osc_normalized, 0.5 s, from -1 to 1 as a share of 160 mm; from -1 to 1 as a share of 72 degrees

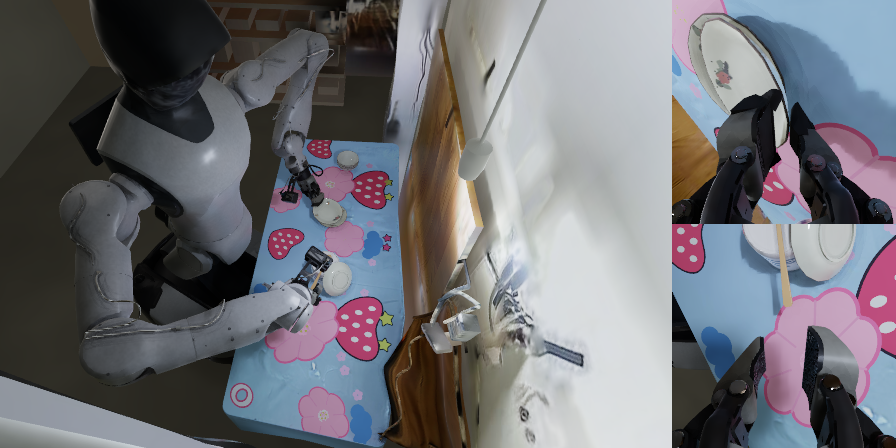R 359 -42 181, -17 57 -81, 97 -2 -23, 28. L 155 323 43, 54 -13 -83, -82 12 -56, 5. Camera 639 -389 1117, -28 50 -82, 87 50 1

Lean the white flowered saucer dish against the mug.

[0.000, 0.000, 0.000, 0.000, 0.000, 0.000, 0.53, -0.002, 0.000, 0.139, 0.000, 0.002, 0.000, 1.00]
